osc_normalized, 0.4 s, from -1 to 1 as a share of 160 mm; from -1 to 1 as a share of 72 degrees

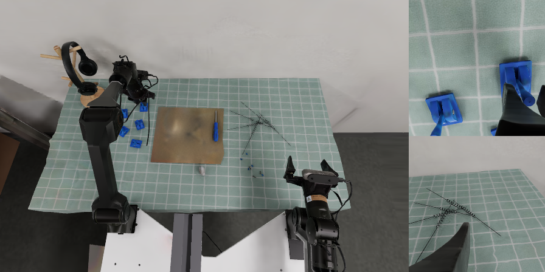R 174 -308 199, 93 -8 -35, -8 -100 0, 100. L 469 306 44, 0 1 -100, -14 -99 0, 26. Camera -39 16 910, 38 1 -92, 3 -100 0

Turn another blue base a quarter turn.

[0.000, 0.000, 0.000, 0.000, 0.000, 0.000, -1.00, -0.002, -0.001, 0.001, -0.005, 0.005, -0.001, 0.93]
